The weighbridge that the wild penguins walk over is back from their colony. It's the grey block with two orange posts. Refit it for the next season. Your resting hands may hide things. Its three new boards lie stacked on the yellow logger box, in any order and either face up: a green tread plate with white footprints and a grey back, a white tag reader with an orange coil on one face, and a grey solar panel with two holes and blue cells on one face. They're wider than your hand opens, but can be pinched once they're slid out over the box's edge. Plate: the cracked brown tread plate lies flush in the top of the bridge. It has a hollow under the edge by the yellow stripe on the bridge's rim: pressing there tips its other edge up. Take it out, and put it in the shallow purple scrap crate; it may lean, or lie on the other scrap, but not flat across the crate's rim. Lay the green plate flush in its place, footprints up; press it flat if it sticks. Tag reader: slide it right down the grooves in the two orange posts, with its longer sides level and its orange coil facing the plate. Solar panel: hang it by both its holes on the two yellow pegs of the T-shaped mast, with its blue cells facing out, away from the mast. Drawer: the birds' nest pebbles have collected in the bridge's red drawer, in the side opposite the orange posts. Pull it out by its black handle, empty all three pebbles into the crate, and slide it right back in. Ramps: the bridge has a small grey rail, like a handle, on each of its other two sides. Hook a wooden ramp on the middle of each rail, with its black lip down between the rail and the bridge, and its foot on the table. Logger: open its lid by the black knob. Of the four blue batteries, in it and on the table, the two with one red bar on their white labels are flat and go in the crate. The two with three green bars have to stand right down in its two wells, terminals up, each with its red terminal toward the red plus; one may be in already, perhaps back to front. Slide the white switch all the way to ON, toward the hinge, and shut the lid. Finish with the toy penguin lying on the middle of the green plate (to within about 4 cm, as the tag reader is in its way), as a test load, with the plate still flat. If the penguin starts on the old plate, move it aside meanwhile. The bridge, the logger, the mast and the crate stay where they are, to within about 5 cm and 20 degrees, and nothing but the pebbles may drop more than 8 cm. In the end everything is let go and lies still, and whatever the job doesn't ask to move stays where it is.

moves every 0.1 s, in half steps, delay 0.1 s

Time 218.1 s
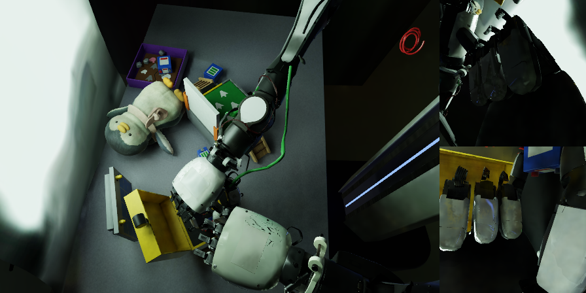C563 R500653283536560429589500546039 L506623272494567574407469521035

R500504500502500502465
R500482500
R500460500
R500444498
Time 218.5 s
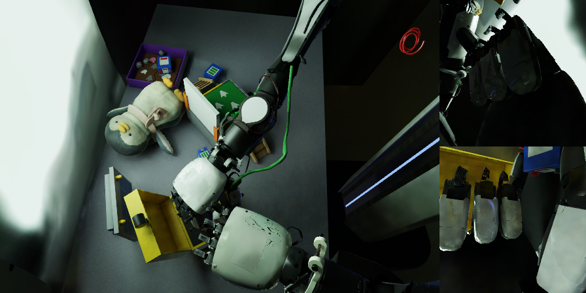C563 R500652284535563431589500546039 L506623272494567574407469521035

R500436498494502496490
R500456498494502496490
R500480498
R498492500
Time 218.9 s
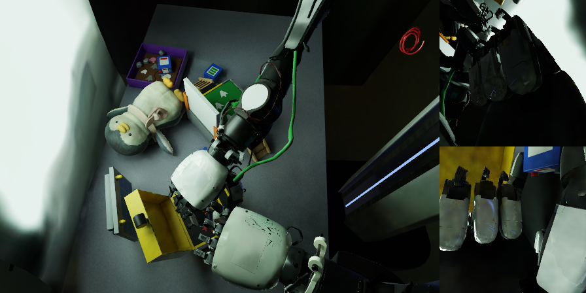C563 R500644283536562430589500545039 L506623272494567574407469521035

R500494500
R500496500
R500496500
hold
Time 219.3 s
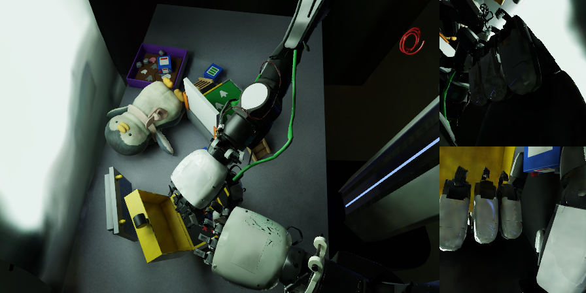C563 R500644283536561430589500545039 L506623272494567574407469521035

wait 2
R484490507500492508490
R471482516499486516490
R454472527499482524490
R438470540502478532490
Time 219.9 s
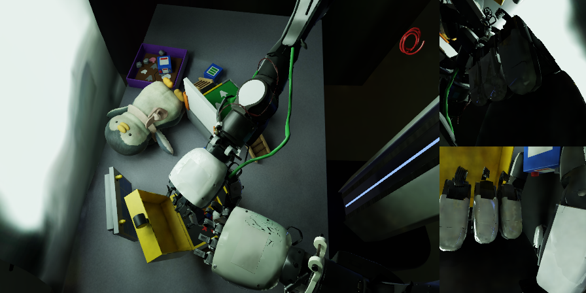C563 R498642284537563432585506552039 L506623272494567574407469521035

R435470546504478532490
R435472552508478536490
R441472554508480532490
R453470549501484522490
